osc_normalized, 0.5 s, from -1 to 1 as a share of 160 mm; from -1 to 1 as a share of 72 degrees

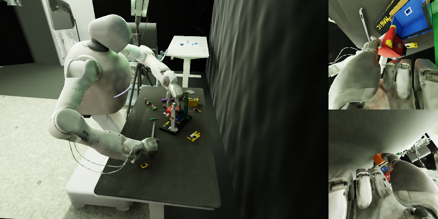R 330 -231 15, -1 64 -77, -100 -3 -1, 18, tips -49 -82 193, -47 -107 193, -28 -80 96, -7 -84 89, 10 -90 78. L 454 5 129, -5 -36 -93, 86 -49 14, 59, tips -50 60 198, -49 132 198, -25 77 97, -6 79 93, 13 85 83. Camera 473 -1095 816, -6 84 -53, 100 7 0

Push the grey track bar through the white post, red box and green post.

[-0.002, -0.002, 0.187, 0.001, -0.001, 0.002, 1.00, 0.000, 0.000, 0.000, 0.000, 0.000, 0.000, 0.000, 0.000, 0.000, 0.000, 0.000, 0.000, 0.000, 0.000, 0.000, 0.000, 0.000, 0.000, 0.000, 0.000, 0.000, 0.66, 0.000, 0.000, 0.000, 0.000, 0.000, 0.000, 0.000, 0.000, 0.000, 0.000, 0.000, 0.000, 0.000, 0.000, 0.000]
